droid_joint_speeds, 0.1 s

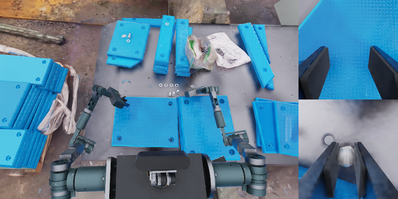R joints -69 76 79 -72 22 69 -12, 601 -316 35, 35 13 -93, 29 -96 -2, 15. L joints -110 -83 118 -88 -47 89 28, 487 191 135, -6 -57 -82, -84 -41 34, 41. Camera 27 42 1396, 36 -2 -93, -3 -100 1

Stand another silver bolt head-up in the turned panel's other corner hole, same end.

[0.00, 0.00, 0.00, 0.00, 0.00, 0.00, 0.00, 0.89, 0.12, 0.03, -0.17, -0.10, -0.28, -0.08, 0.32, 0.50]
